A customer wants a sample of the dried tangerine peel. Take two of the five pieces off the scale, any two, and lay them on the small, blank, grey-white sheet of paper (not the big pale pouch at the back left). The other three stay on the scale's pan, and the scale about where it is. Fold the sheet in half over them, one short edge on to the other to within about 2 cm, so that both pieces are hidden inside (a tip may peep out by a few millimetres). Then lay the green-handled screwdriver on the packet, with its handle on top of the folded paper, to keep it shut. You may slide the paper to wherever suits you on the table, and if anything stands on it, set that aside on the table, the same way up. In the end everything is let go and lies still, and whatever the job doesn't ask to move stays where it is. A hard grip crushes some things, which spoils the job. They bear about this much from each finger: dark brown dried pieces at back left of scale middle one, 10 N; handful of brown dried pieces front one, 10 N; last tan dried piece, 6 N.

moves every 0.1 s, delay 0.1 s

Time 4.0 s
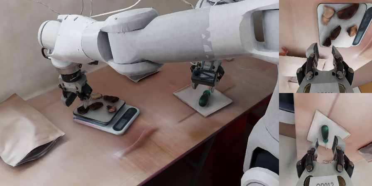C534 R550673505498600494407501538047e624596537 L453671484507598518592501460043e497583416

hold
hold
L502501500500501500500
L504503500500502500500
L503506499
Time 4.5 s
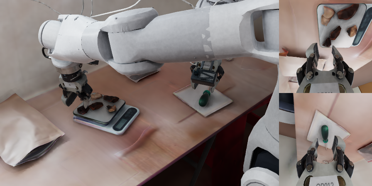C534 R550673505498600494407501538047e624596536 L453671485507598518591501459043e497583416

L501508497
L500508497
L501508499
L500507499
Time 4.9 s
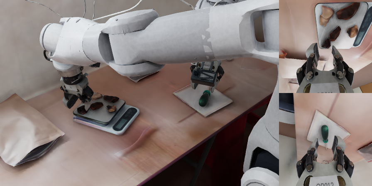C534 R550673505498600494407501538047e624596536 L454673485507598519591501458043e497584417

L501506499e501497505
L500506499e500496504
L498505498
L498505498
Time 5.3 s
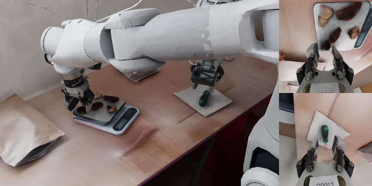C534 R550673505498600494407501538047e624596536 L454676485508598519591501458043e498584418

L499505499
L500500500
L500500500
hold
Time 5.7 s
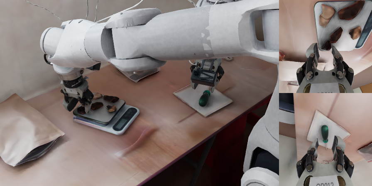C534 R550673505498600494407501538047e624596536 L454676485507598519591501458042e498584419

hold
L500499500
L500498500
L500499500501500500495
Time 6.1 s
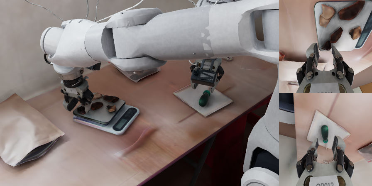C534 R550673505498600494407501538047e624596536 L454676485507598518591501458042e499584420

L499499499501500500495
L498500498500500500492
L499500499500500500492
L500500500500500500492
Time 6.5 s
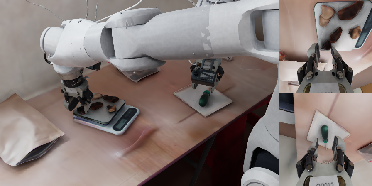C534 R550673505498600494407501538047e624596536 L454675485507598519591501458034e498584419

L500500500500500500492
L499500500500499500492
L500500500500500500492
L500500500500500500495
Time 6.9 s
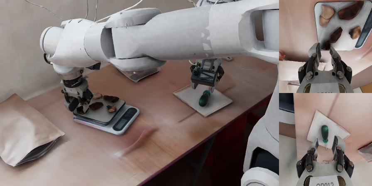C534 R550673505498600494407501538047e624596536 L454675485507598519591501458028e498584419

L500500500500500500495
L500495500500500500506
L500489500
L499481501
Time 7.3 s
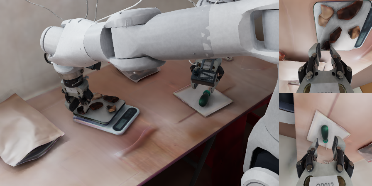C534 R550673505498600494407501538047e624596536 L454675485508598518591501458028e498583418

L499476501
L499484501
L499494501
hold
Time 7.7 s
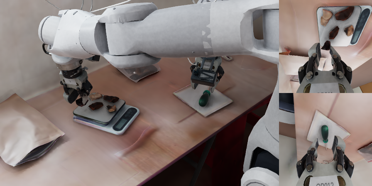C534 R550673505498600494407501538047e624596536 L454668485507598519591501458028e496580415

hold
hold
R504508505500498500500
R507516510500496500500
R507524509
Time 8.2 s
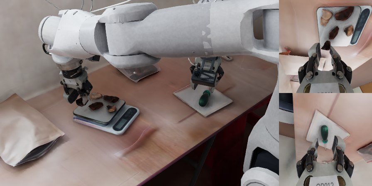C534 R551674506498600494406500535047e624596537 L454668485507598519591501458028e496579415

R504527503e495497499
R502517499500500499492e494493500
R502505503501500499492
R500500502500500500484
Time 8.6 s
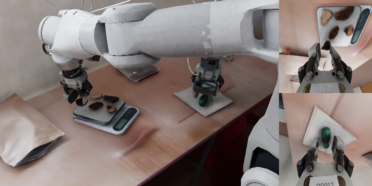C534 R552682507499600493406501535042e624597536 L454668485507598519591501458028e496579415

R500500501500500500484
R500500501500500500484
R500500501500500500484
R500500501500500500484
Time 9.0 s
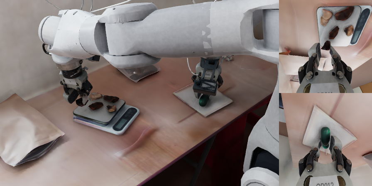C534 R552682507499600493406501535027e624597536 L454668485507598519591501458028e496579415

R500500501500500500492
R500500501500500500492
R500492500500500500492
R500484500
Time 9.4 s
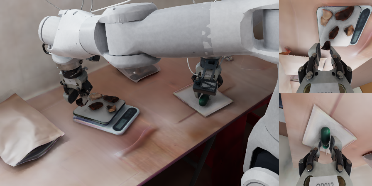C534 R552682507499600493406501535027e624596537 L454668485507598519591501458028e496579415

R499473501
R499466501e497468508
R498477501e496474505
R499492504
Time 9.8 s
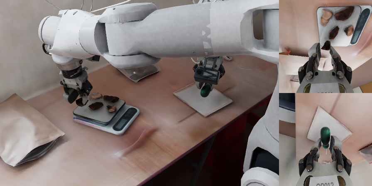C534 R552672507499600492406501535027e624590539 L454668485507598519591501458028e496579415

hold
hold
hold
R507500503500497500490 L512500505
R513500508500495500490 L523500510500501500500
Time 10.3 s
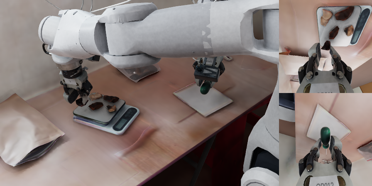C534 R552671508499600493406501534027e624587540 L454668485507598519591501458028e496579415

R518500512501494499490 L533500515500503499500
R518500512501493500490e514487507 L534500516
R519500512500493500490e516486508 L535500515501503500500
R521500515500493499490 L535499515501503500500
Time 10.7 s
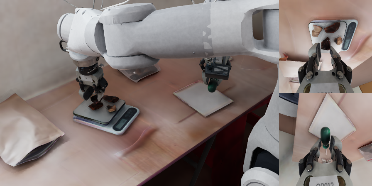C534 R559671512499600493403501525027e630585542 L466669490507598518590501457028e495579413

R521501514500493500490 L535499514
R520501513500493500490 L535500515500503499500
R520500511500493500490e518490505 L535500516500503499500
R520500511500493500490e516484505 L536500517500503500500
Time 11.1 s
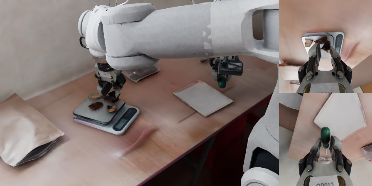C534 R567671517500600494401501514027e638583544 L479669495508598518589501455028e495579413

R522500514501493499490 L536500516500503500500
R521500515500493499490 L537500516500503499500
R521500514500493499490e508468502 L536500515
R522499516501493499490 L536500515500503500500
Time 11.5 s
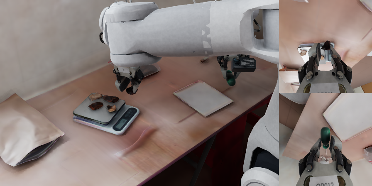C534 R575671522500600493400501503027e644575546 L492669502508598518588501453028e496580417

R522500516501493500490 L537501515500503500500
R522500514501493500490 L537501515500503499500
R522500513500493499490e511482499 L536501514
R521500513500493499490e511483499 L535501515500502499500e509511513
